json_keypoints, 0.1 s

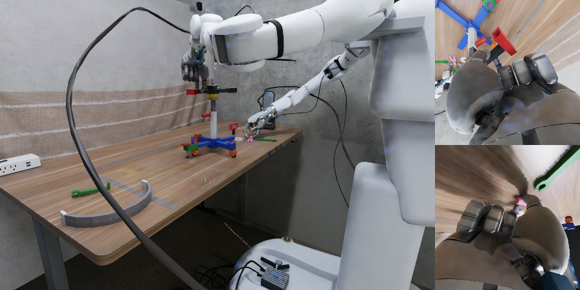R 502 -290 13, -6 38 -92, -98 -18 -1, 19, tips -47 -148 232, -45 -173 232, -20 -142 134, 1 -143 131, 21 -149 123. L 582 77 278, 1 0 -100, 95 -30 1, 9, tips -61 156 215, -61 174 217, -32 149 122, -11 151 120, 9 157 112. Camera -16 916 329, 50 -82 -27, -85 -52 0
{"right": {"points": [509.5, -335.8, 123.3, 521.3, -286.8, 12.6, 482.8, -293.7, 12.4], "thumb": [-46.8, -147.8, 231.8], "index": [-44.8, -173.3, 231.7], "middle": [-19.9, -142.3, 134.2], "ring": [1.2, -142.9, 130.8], "little": [20.9, -148.7, 123.5]}, "left": {"points": [581.2, 77.4, 397.6, 595.6, 72.9, 277.7, 568.0, 81.4, 277.5], "thumb": [-60.6, 155.7, 215.4], "index": [-60.9, 173.8, 216.6], "middle": [-31.6, 148.8, 122.2], "ring": [-10.7, 150.6, 119.7], "little": [9.0, 156.5, 112.4]}}

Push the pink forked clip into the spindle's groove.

{"right": {"points": [507.2, -335.8, 119.6, 509.5, -288.5, 8.9, 489.8, -292.0, 8.8], "thumb": [-45.1, -150.6, 230.6], "index": [-43.7, -169.6, 230.3]}, "left": {"points": [580.8, 77.5, 397.5, 591.3, 74.0, 277.6, 572.2, 80.0, 277.4], "index": [-60.9, 173.8, 216.5]}}
